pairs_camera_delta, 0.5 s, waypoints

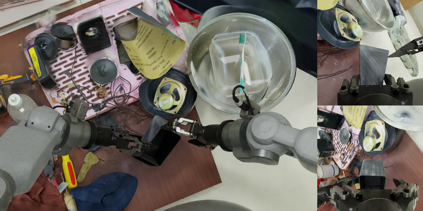R 44 73 1256, -63 3 78, 72 40 57, 96. L -22 100 1297, 82 17 55, 50 25 -83, 54. Camera 1365, 0 -27 -96

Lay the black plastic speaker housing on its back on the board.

R: position x=-30 y=+5 z=+36 rotation rx=-0.3 ry=+0.0 rz=-0.2 grip=+1 | L: position x=+0 y=+0 z=+0 grip=-24
